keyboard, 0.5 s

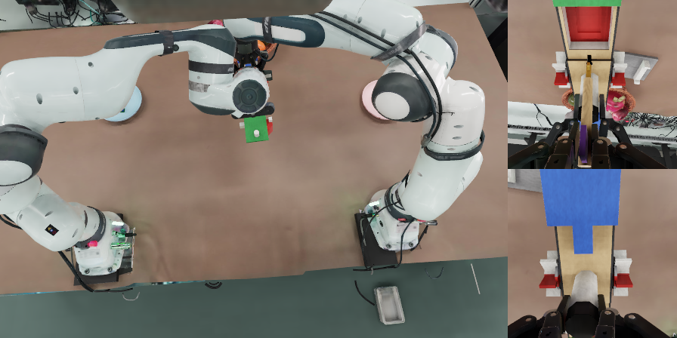R -18 833 627, 9 97 -25, 99 -6 11, 31. L -19 770 592, -2 71 71, -99 9 -12, 13. Camera 1121, 0 94 34, 100 1 0

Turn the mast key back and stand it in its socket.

R> x31 L> d1 f14 x13
